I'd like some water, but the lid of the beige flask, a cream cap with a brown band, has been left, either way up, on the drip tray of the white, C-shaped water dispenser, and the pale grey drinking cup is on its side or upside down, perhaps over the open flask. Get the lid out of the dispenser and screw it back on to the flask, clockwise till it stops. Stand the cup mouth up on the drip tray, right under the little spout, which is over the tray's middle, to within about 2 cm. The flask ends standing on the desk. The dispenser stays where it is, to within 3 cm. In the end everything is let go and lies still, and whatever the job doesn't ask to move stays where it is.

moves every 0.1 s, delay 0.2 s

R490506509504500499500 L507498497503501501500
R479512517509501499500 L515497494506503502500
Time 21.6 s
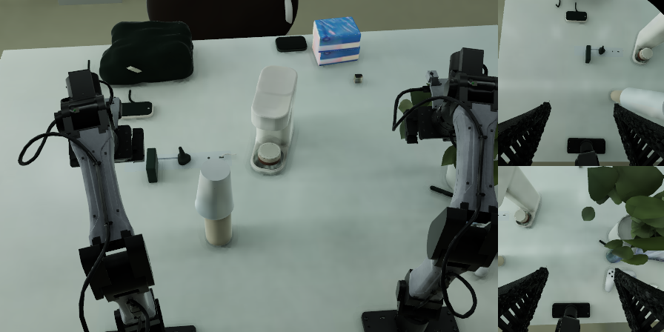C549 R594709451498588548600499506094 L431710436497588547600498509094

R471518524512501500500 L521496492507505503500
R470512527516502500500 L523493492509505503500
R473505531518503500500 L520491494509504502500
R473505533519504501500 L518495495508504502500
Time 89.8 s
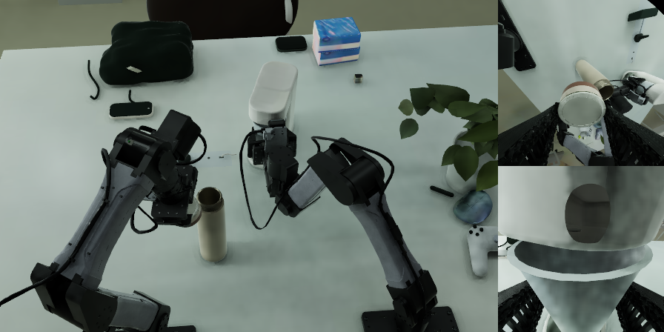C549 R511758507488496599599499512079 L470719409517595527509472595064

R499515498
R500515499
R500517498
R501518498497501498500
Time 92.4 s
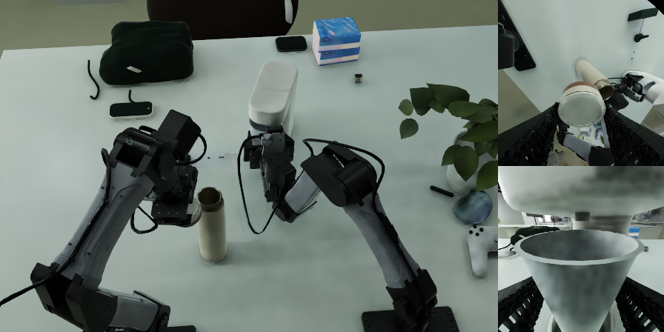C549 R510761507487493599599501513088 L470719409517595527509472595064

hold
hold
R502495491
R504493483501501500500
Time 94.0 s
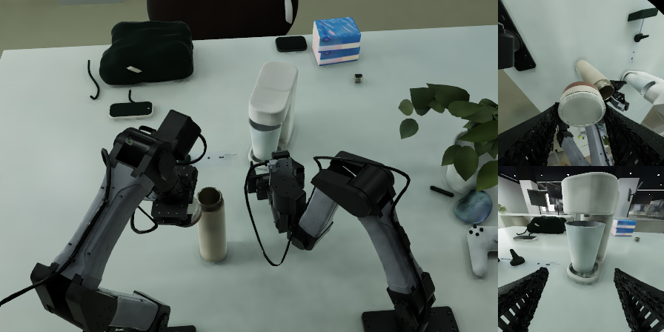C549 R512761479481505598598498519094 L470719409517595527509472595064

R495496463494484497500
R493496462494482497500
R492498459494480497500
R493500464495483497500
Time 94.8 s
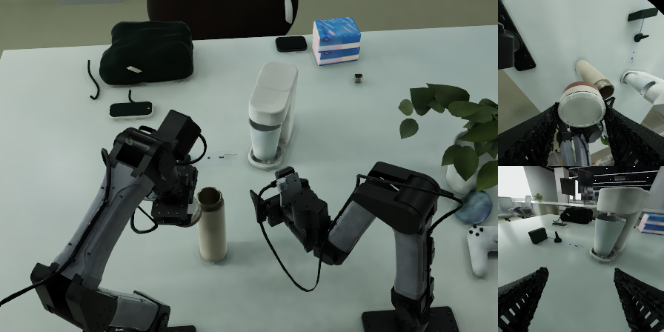C549 R511758454450519584585497552094 L470719409517595527509472595064

R491502459498479494500
R494504463498482494500
R492502461499481495500
R491504459498480496500
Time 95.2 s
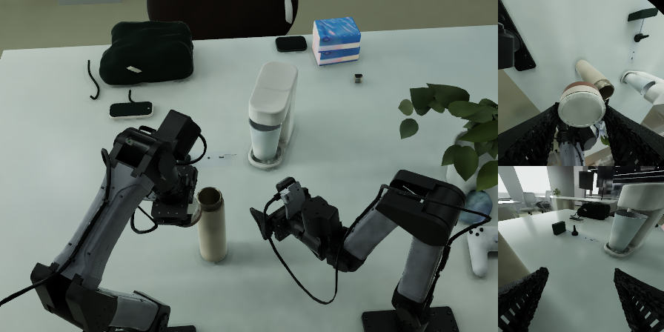C549 R509757444437523574576498565094 L470719409517595527509472595064

R492506461498481496500
R488506460499481497500
R484508460500481498500
R484509463500483498500
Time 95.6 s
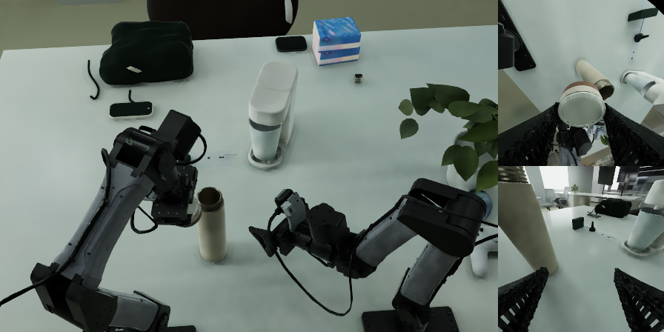C549 R507758433425527561563499578094 L470719409517595527509472595064

R480503475502489503500
R476497487503496507500
R476494494504499508500
R476485499505501511500
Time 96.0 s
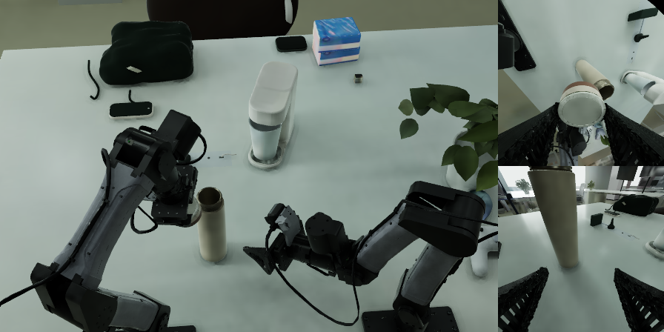C549 R502762422417530548550500586094 L470719409517595527509472595064

R476477504506503514500
R478478505506504514500
R482482505506504512500
R484482505506504512500
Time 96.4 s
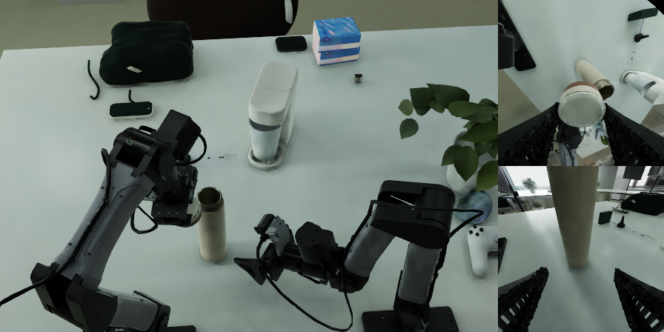C549 R497765418415528545547500588094 L470719409517595527509472595064

R485481505506504511500
R486482505505503510500
R491480506505503509500
R495479506505502508500
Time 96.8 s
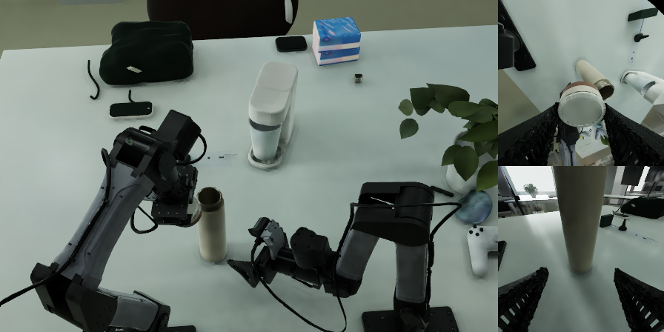C549 R493765418415523546548500588094 L470719409517595527509472595064

R496481505505502507500
R496483505505502506500
R497484505504502506500
R497484505504502506500
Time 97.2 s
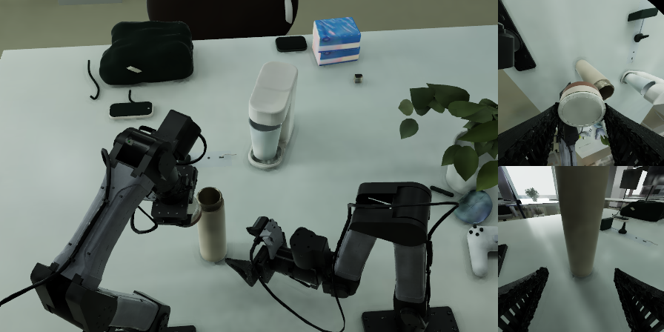C549 R493764418414522547548500588094 L470719409517595527509472595064

R497484505504502506500
R497484505504502506500
R497484505504502506500
R497484505504502505500
R497486505504502505500
R497489504503502504500
R497490504503501503500
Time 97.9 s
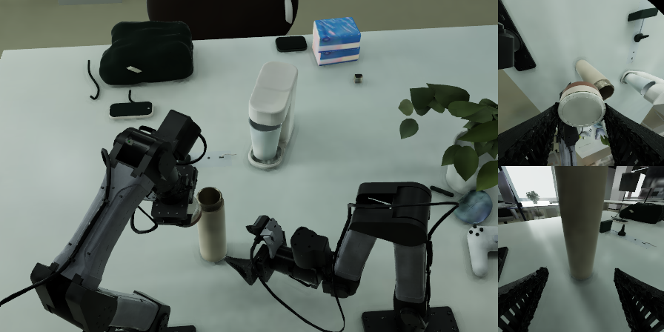C549 R492762418414519547548501588094 L470719409517595527509472595064

R498492504503501502500
R497493503503501502500
R497493503503501502500
R497493503502501502500
R498494503502501502500
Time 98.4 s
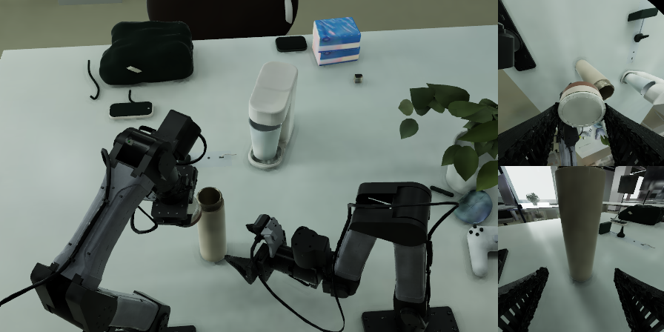C549 R492761418414518548549501587094 L470719409517595527509472595064

R498494503502501502500
R498494503502501502500
R498494503
R498494503
R498495503
R498495503
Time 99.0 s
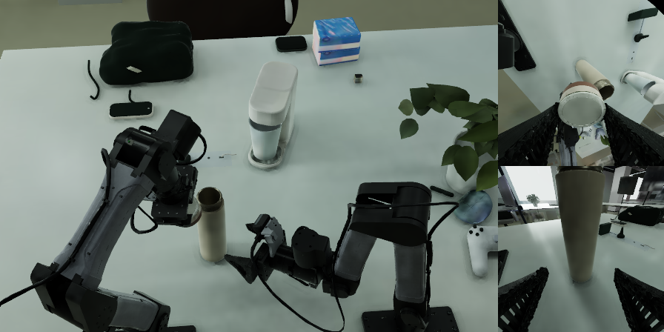C549 R492761418414517548549501587094 L470719409517595527509472595064

R498496503
R498496503
R498496503
R498496503
R498496503
R498497503
R499498502
R499498502
